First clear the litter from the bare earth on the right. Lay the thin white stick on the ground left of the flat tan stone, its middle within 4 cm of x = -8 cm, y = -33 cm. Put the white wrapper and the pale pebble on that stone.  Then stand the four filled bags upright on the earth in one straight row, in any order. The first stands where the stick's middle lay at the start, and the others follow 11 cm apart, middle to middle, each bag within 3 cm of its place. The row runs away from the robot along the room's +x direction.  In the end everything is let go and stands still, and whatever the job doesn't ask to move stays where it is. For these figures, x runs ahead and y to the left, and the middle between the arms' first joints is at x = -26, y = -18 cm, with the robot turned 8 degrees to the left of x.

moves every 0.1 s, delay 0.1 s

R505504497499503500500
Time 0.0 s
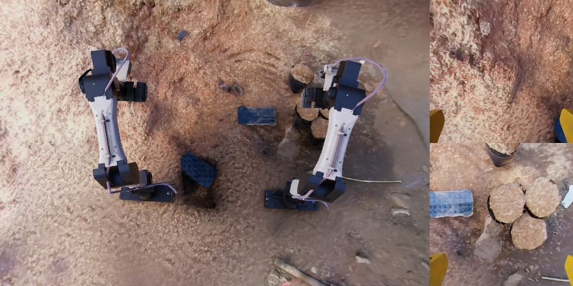C568 R593731377505588548600498493094 L430733386504589546600499493094

R510508493499507501500
R523519484497516501491
R535524476497525502491
R546530467497533502486
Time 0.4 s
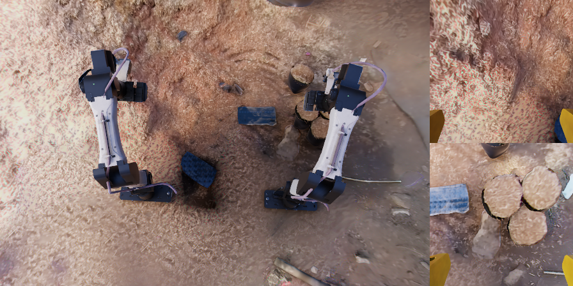C568 R598739373507591542598500482086 L430733386504589546600499493094

R553534463497538502490
R555538460496541503487
R555540460496541504491
R554540460497541505486
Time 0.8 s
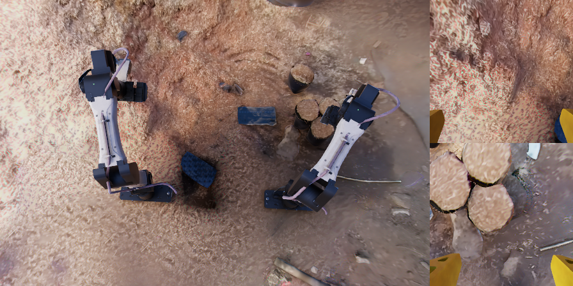C568 R614751362518593532585502448070 L430733386504589546600499493094

R554540459497541505490
R553541460498541506487
R553544460497541507491
R552546460498541508486
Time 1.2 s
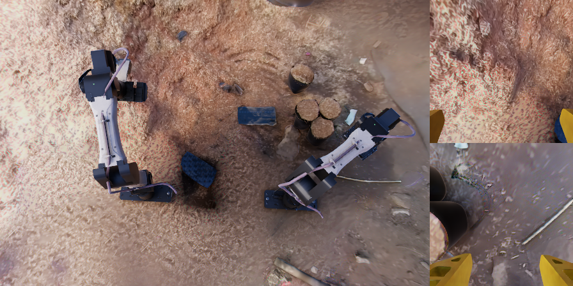C568 R634767347523595519549505413050 L430733386504589546600499493094

R552545460499542508490
R547541463499539508489
R542537466500536507493
R531526475500528505494
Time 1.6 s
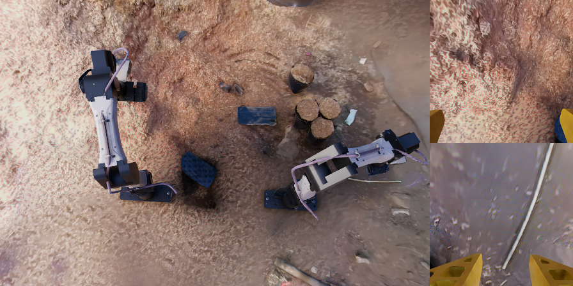C568 R650783334519598509510507401034 L430733386504589546600499493094

R525515482501521502500
R518503492501513499500
R515495497501508497500
R513492499501505496500
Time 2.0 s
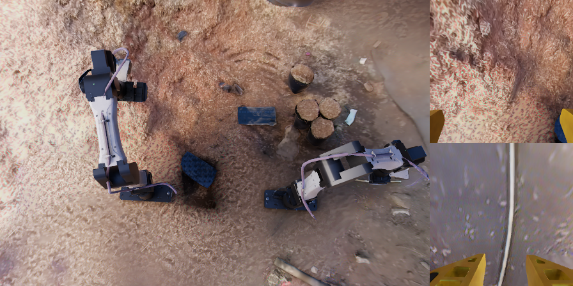C568 R652789330514599506494507400031 L430733386504589546600499493094

R513491500500504495500
R512491500500503496500
R512492499500503496500
R510493499500502496500
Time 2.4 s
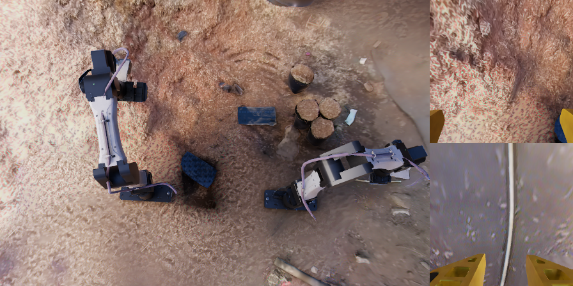C568 R654788330517598506493507401031 L430733386504589546600499493094

R506497498
R503498499
R502499500
hold
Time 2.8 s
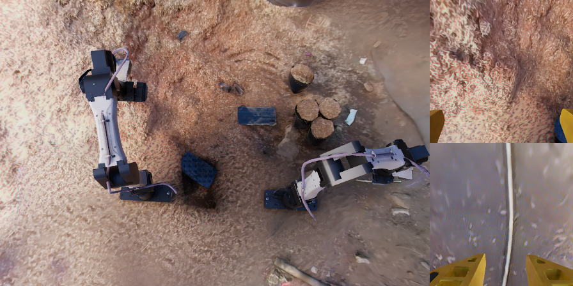C568 R656787330519598505491507401031 L430733386504589546600499493094

hold
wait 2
R499506500499500502500
R499512499497500504500
R499527499493500507500
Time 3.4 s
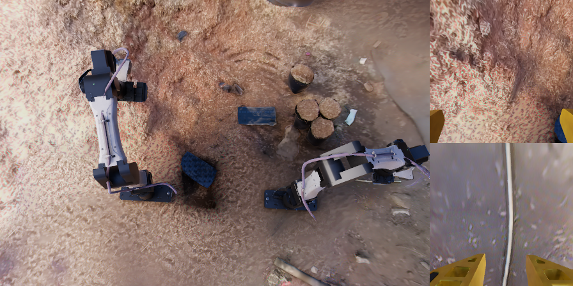C568 R656788329517598504491506401031 L430733386504589546600499493094

R499538499490500509500
R499544499489501510500
R498542500490500509500
R499531501493500506500
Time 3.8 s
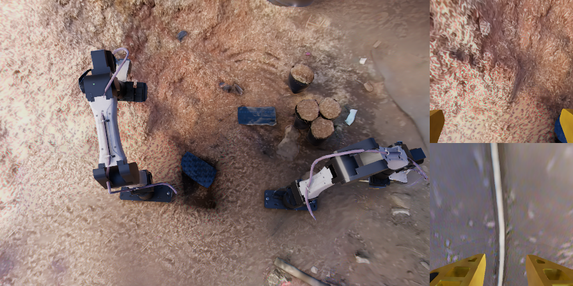C568 R656803328505600494489495401031 L430733386504589546600499493094

R499521501495499503500
R499511503
R498507503
R497505503
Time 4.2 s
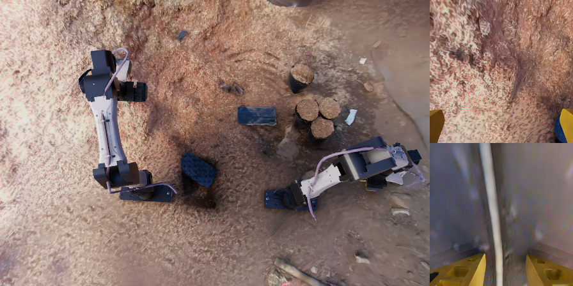C568 R656807328504600491489492401031 L430733386504589546600499493094

R495505503
R495505503499499501495
R495505503499499501495
R494505503500499502493
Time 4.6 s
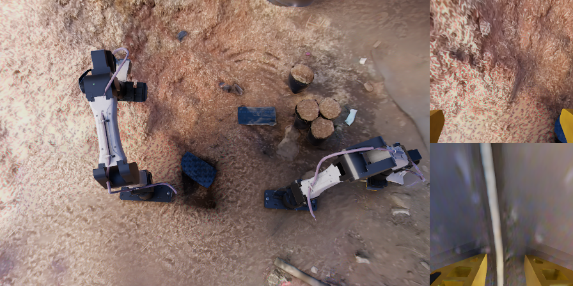C568 R657807328505599491489491401027 L430733386504589546600499493094

R493505503500498502493
R493505503500498502493
R493505502500499503493
R493505501500499503493
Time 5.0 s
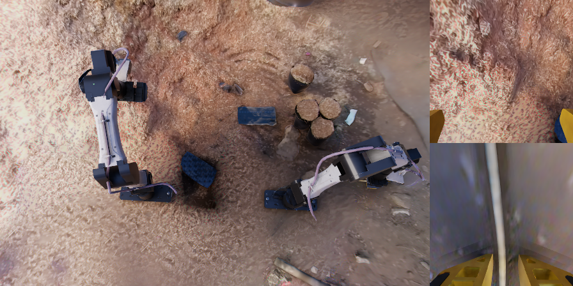C568 R657807328505599490490490401016 L430733386504589546600499493094

R493504500501500503494
R494504500501500503495
R494504499500500502495
R494504499500500502495
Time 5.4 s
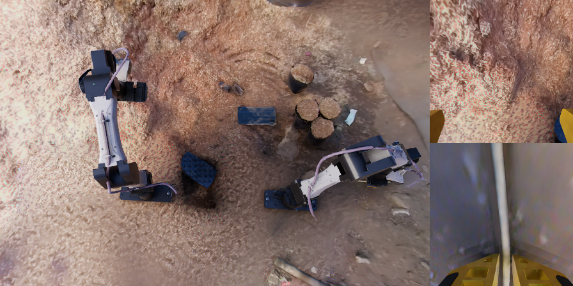C568 R657808328505599490490490401008 L430733386504589546600499493094

R494504499500500502495
R494504499500500502495
R494504499500500502495
R494502499500500502506
R494500499
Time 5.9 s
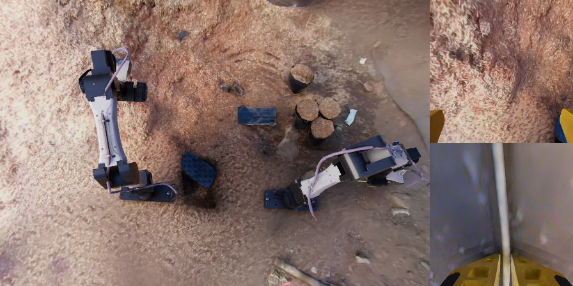C568 R657808328505599490490490401007 L430733386504589546600499493094

R495492499
R495483499
R496473500
R501462501
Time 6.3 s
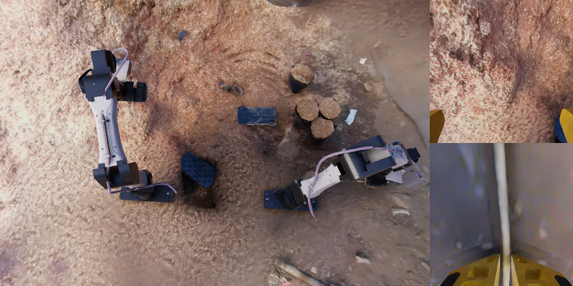C568 R653807328499599489491489401007 L430733386504589546600499493094

R510459504502501495500
R518458506503501491500
R518465506504501490500
R515471505503500491500
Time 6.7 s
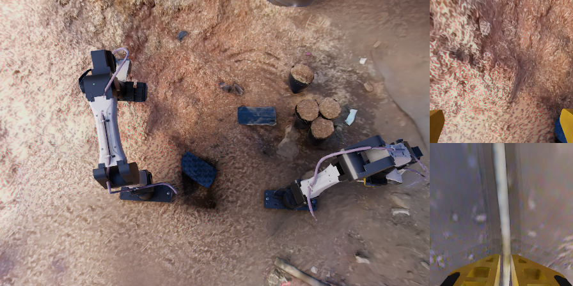C568 R653802328496599489491488401007 L430733386504589546600499493094

R514475504503500492500
R514476504503500492500
R514476504503500492500
R514476503502500492500
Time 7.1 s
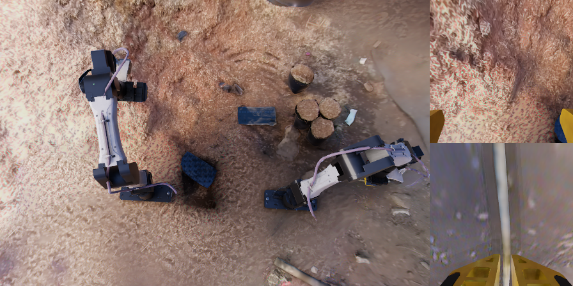C568 R653801328497599489491489401007 L430733386504589546600499493094

R512479503502500493500
R507488501501500495500
R502496499
hold
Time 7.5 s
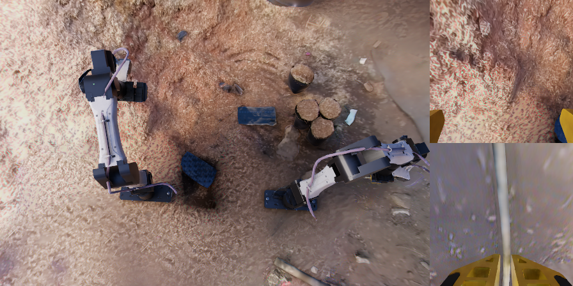C568 R656795329503600491491492401007 L430733386504589546600499493094

R500501498
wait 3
R499501498
R499501498
R499501498
R499501498
R499501499
R493498504500498501500
R487494510500497501500
R470485523500492501500
R455479534500488502500
R442473539501485501500
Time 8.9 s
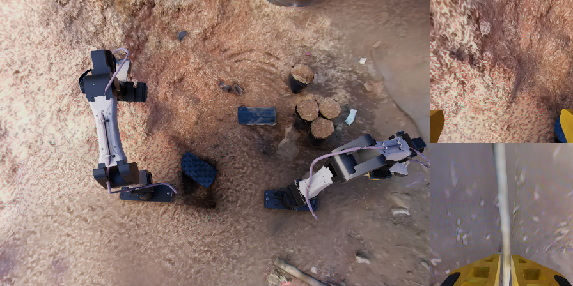C568 R651792333504600491497491400007 L430733386504589546600499493094

R437470538501485501500
R432470531501485502500
R433471526501486502500
R431474519501485503500
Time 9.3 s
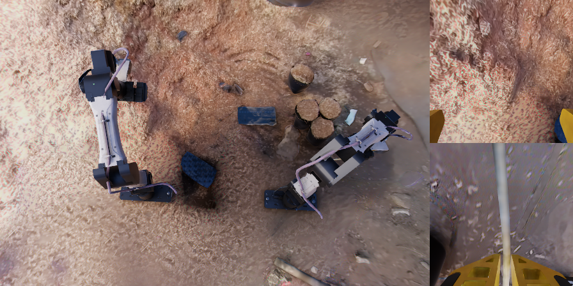C568 R627778347506599492523491403007 L430733386504589546600499493094

R429477515501484503500
R424485511501481504500
R419492508501478505500
R417499499500476506500
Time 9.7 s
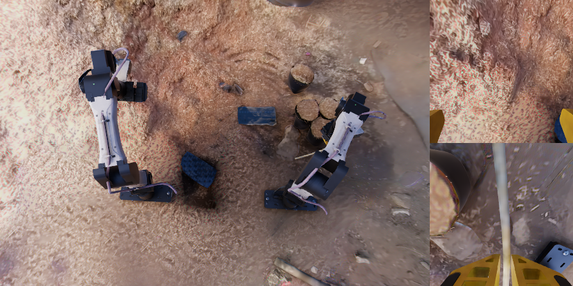C568 R606770352508600494545491411007 L430733386504589546600499493094

R417503492499475506500
R424509483498476506500
R430514479497476505500
R438529480496479504500
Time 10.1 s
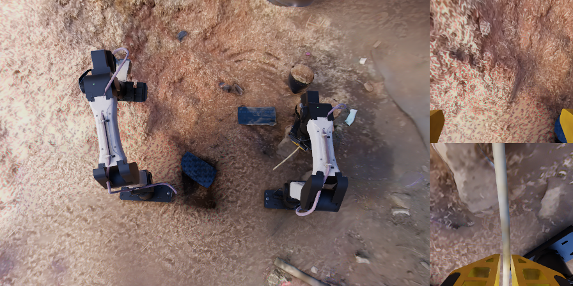C568 R576770350506600499577494437007 L430733386504589546600499493094

R444541485496482504500
R450555491495485503500
R455561492494487502500
R465562490492491501500
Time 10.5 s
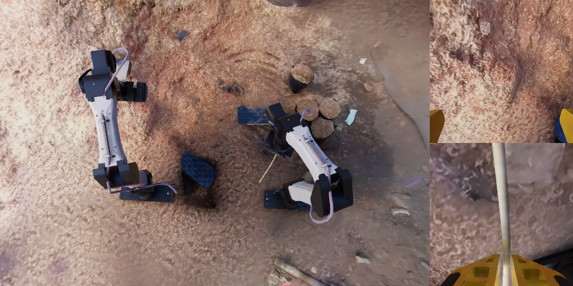C568 R558785349504600502591497459007 L430733386504589546600499493094

R475558487492494500500
R486546488493497500500
R493537489494500499500
R497525491495501500500
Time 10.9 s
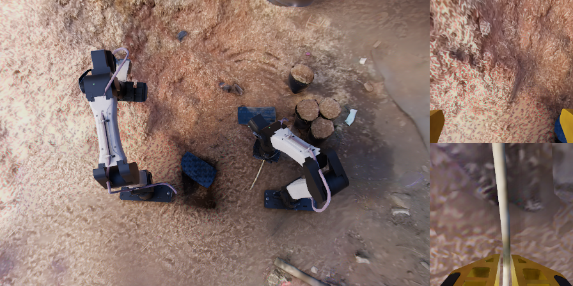C568 R552800348503600500594497465007 L430733386504589546600499493094

R498518491495501500500
R499512492495501500500
R498510492495501500500
R498508493495501500500
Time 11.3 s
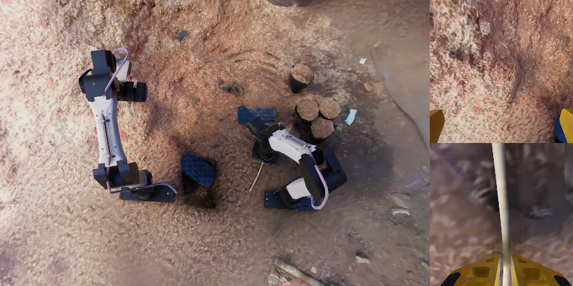C568 R552803347504600499594496465007 L430733386504589546600499493094

R498508493496501500500
R498508493496501500500
R498508493496501500500
R498506494496501500500
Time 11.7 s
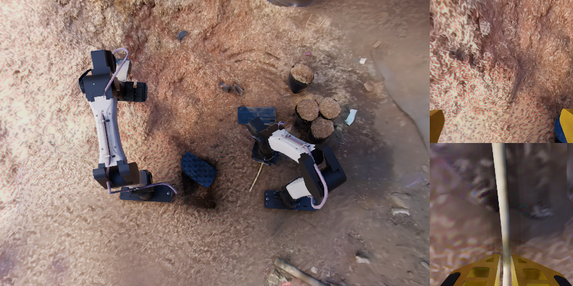C568 R552804347504600498593496465007 L430733386504589546600499493094

R498503496
R499501498
hold
hold
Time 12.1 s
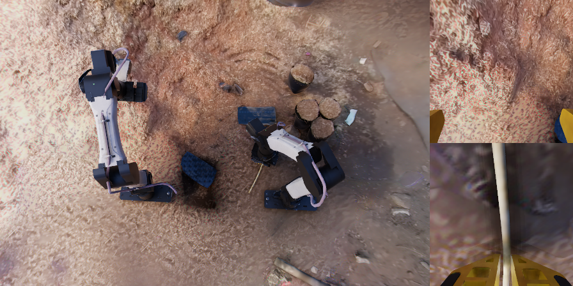C568 R552805346504600495593495464007 L430733386504589546600499493094

hold
R500500500500500500526
R500500500500500500526
R500500500500500500513
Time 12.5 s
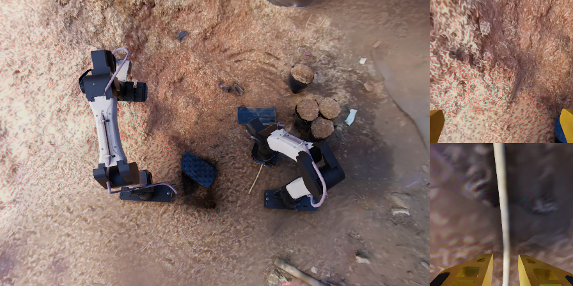C568 R552805346504600495593495464032 L430733386504589546600499493094

hold
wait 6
R500498501501500501500
R499496503503500502500
R497489505506500504500
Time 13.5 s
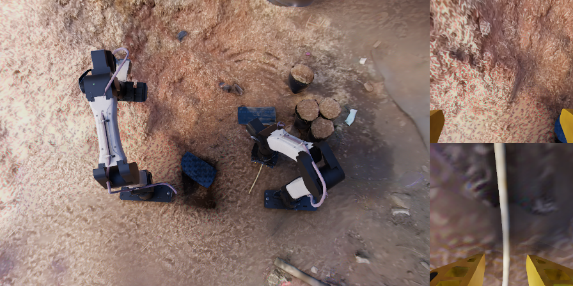C568 R552805345504600495593495464032 L430733386504589546600499493094

R495483508509500506500
R496474508511500507500
R500469506510500506500
R513464507507500504500
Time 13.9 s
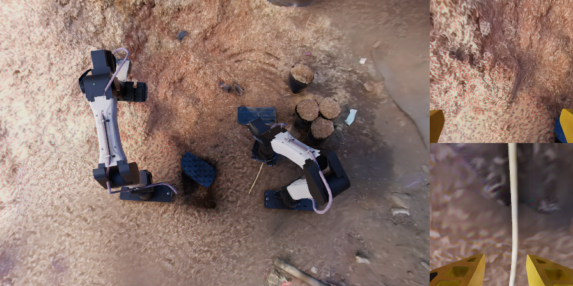C568 R551800347498600504593503464032 L430733386504589546600499493094

R524461512506500502500
R537459526506499501500
R546458535507497501500
R554461539506495499500
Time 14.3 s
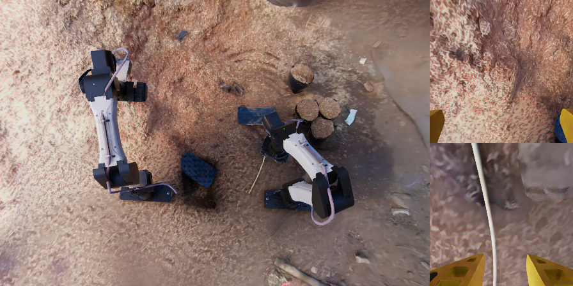C568 R561791350497600506590505457032 L430733386504589546600499493094

R558462540506492498500
R560465540504491497500
R562465540503491497500
R562468539503491497500
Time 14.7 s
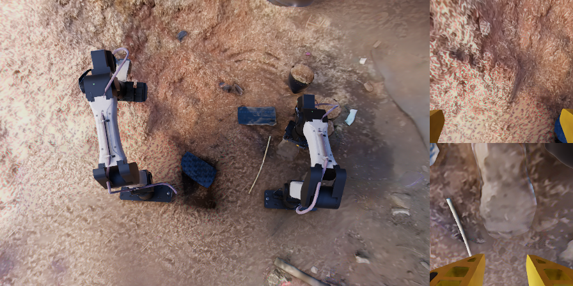C568 R582780361500600509589504454032 L430733386504589546600499493094

R563470539504491496500
R564476538503492496505
R566481539503493496505
R568487538502494496508
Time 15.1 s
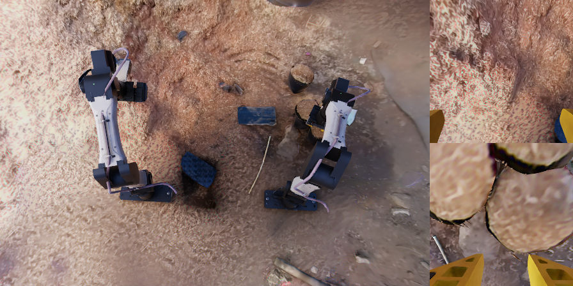C568 R606773375504599512589502455036 L430733386504589546600499493094

R569491537502495496506
R568493537502496496508
R568495536502497496506
R563505533502497496509
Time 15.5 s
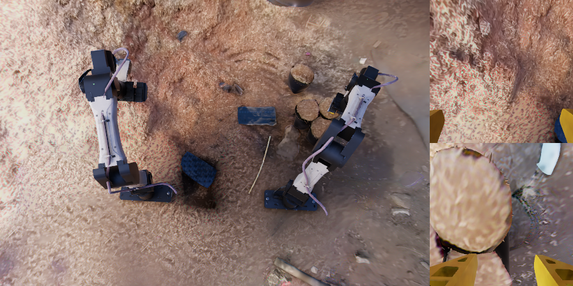C568 R629773388506599513590500456047 L430733386504589546600499493094

R559516529501497496506
R547527521500498496508
R540533518501498496506
R529526511501498497505
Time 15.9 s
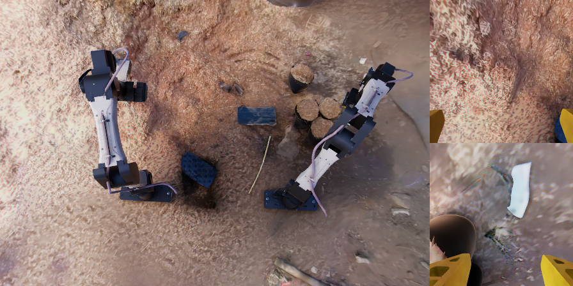C568 R643782395508599513590499456057 L430733386504589546600499493094

R523517507501499497500
R517505503501499497500
R513498501501499497500
R512496500
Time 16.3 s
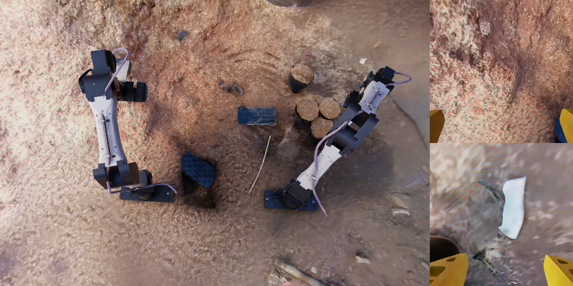C568 R647789397508599513590498457060 L430733386504589546600499493094

R512496500
R512496500
R512496500
R510497500
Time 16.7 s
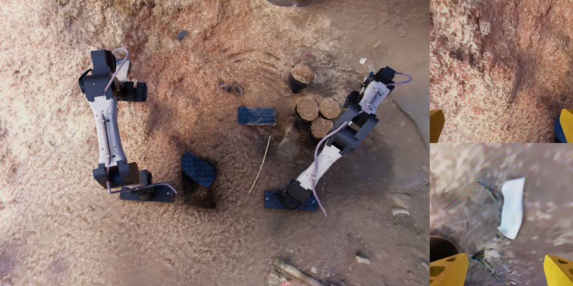C568 R648789397509599513590498457060 L430733386504589546600499493094

R506498500
R503499501
R502499501
hold
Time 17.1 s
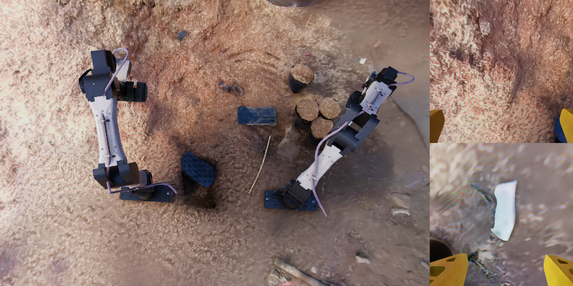C568 R650788397510599514590497458060 L430733386504589546600499493094

hold
hold
R500503500499501501500
R500506500498501502500
R499514499495501504500
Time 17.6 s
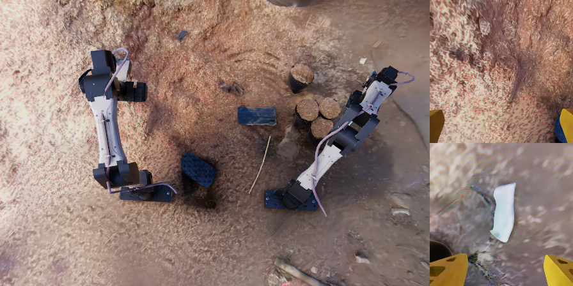C568 R650788398510599514590496458060 L430733386504589546600499493094

R497520498493500506500
R497527497490501508500
R497530497489501509500
R497529498490501508500
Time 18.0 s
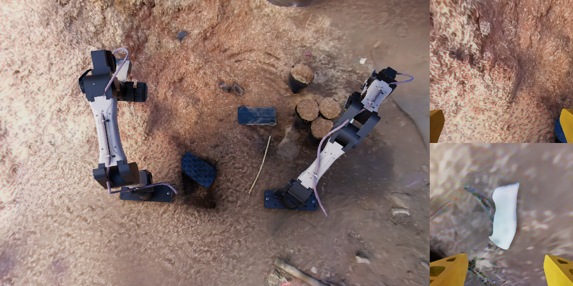C568 R650797398503600504591499458060 L430733386504589546600499493094

R497527498491501507500
R497522498493501506500
R496520497494501505500
R495516496496501504500
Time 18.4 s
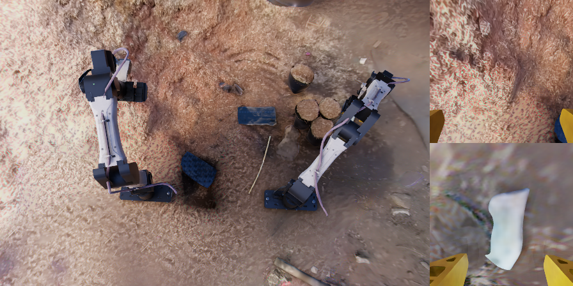C568 R650806398496600496591502458060 L430733386504589546600499493094

R495513495496501503500
R495509496497501503500
R495511496497501503500
R495511496497501503500
